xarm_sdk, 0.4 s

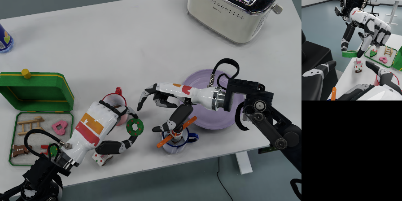R 394 -27 221, -41 86 -31, 90 43 1, 55, tips -7 93 205, -9 171 212, -16 119 145, -37 124 145, -55 128 144. L 379 12 213, 0 -83 -55, 79 -35 51, 41, tips -16 114 185, -12 182 187, 1 134 131, 21 141 129, 39 150 128. Camera 148 9 948, 37 -7 -93, -18 -98 0
right.set_servo_cartesian([393.6, -27.0, 220.7, 177.6, -71.8, 117.9])
right.set_gripper_position(448)
right.move_thumb(-7.3, 92.6, 205.1)
right.move_index(-8.9, 170.6, 211.6)
right.move_middle(-16.1, 118.9, 144.7)
right.move_ring(-36.5, 123.5, 144.8)
right.move_little(-54.9, 128.1, 144.2)
left.set_servo_cartesian([379.0, 11.6, 213.0, 137.3, 41.0, 35.0])
left.set_gripper_position(364)
left.move_thumb(-16.1, 114.0, 185.3)
left.move_index(-11.9, 182.2, 186.7)
left.move_middle(1.2, 134.2, 131.1)
left.move_ring(20.7, 141.0, 129.5)
left.move_little(38.6, 149.8, 128.2)

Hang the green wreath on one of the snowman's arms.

right.set_servo_cartesian([393.4, -26.7, 221.3, 177.2, -71.5, 118.3])
right.set_gripper_position(503)
right.move_thumb(-7.3, 93.2, 205.1)
right.move_index(-8.9, 170.1, 211.5)
right.move_middle(-16.1, 119.0, 144.5)
left.set_servo_cartesian([378.1, 11.6, 211.2, 137.6, 41.3, 35.2])
left.set_gripper_position(0)
left.move_thumb(-16.1, 113.8, 185.3)
